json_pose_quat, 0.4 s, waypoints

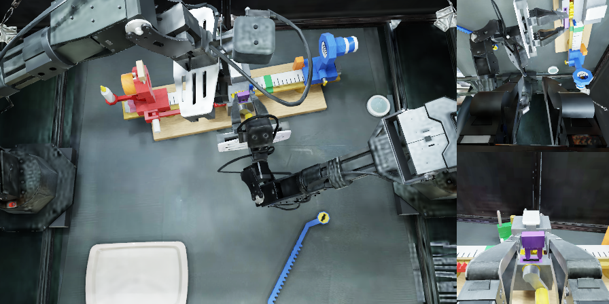R 155 -29 151, 99 15 -2, 16 -99 1, 26. L 76 9 360, 1 -44 -90, 100 -2 2, 20. Camera -171 13 885, 27 -1 -96, -3 -100 0
{"right": {"position": [0.155, -0.029, 0.151], "rotation": [0.051, -0.711, -0.059, -0.699], "gripper": 0.026}, "left": {"position": [0.076, 0.009, 0.360], "rotation": [0.164, 0.698, 0.679, -0.155], "gripper": 0.020}}

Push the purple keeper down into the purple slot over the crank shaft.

{"right": {"position": [0.158, -0.026, 0.156], "rotation": [0.058, -0.711, -0.049, -0.699], "gripper": 0.000}}
